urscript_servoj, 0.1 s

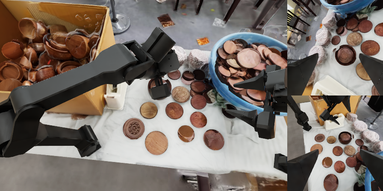R joints 0 71 75 -43 1 0, 135 -66 294, 29 72 -63, 93 -38 0, 86. L joints -1 77 70 -42 -8 30, 258 137 226, 53 -40 -75, -85 -33 -42, 86. Camera -60 178 657, 44 3 -90, 9 -100 1
servoj([0.0033, 1.2423, 1.3056, -0.7487, 0.0095, 0.0018]) # right
rq_move(0) # right
servoj([-0.0221, 1.3521, 1.2208, -0.7316, -0.1441, 0.5221]) # left
rq_move(0) # left

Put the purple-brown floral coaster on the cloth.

servoj([-0.0634, 1.4252, 1.1681, -0.6737, -0.2679, 0.7512]) # left
